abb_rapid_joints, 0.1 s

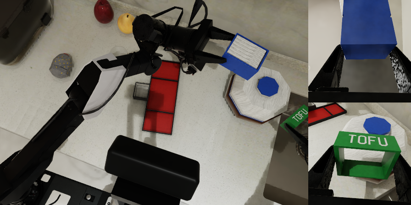R joints -27 116 -43 -69 82 -20, 409 -349 170, 54 82 -20, 83 -55 1, 69. L joints -32 146 -129 -71 -67 145, 441 -76 356, -17 -90 40, 98 -21 -5, 58. Camera 156 0 781, 27 8 -96, 32 -95 1
T_ROB_R: MoveAbsJ [-27.0,116.0,-42.5,-69.0,82.0,-20.2], vmax, fine, tool0;
T_ROB_R: g_MoveTo 69.1;
T_ROB_L: MoveAbsJ [-31.7,146.4,-128.9,-70.8,-66.6,145.5], vmax, fine, tool0;
T_ROB_L: g_MoveTo 58.2;

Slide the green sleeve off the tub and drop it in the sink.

T_ROB_R: MoveAbsJ [-30.0,119.7,-43.0,-65.6,82.5,-25.2], vmax, fine, tool0;
T_ROB_R: g_MoveTo 55.0;
T_ROB_L: MoveAbsJ [-33.8,147.7,-130.7,-68.3,-66.3,146.6], vmax, fine, tool0;
T_ROB_L: g_MoveTo 44.1;
